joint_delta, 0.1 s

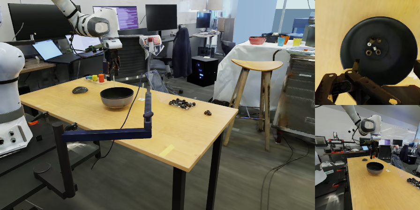R joints 11 2 -18 -135 2 138 61, 506 -62 157, 2 2 -100, 94 33 2, 83. Camera -316 -940 501, 75 53 -39, 58 -81 0

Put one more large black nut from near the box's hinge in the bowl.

R503491500495473482533499
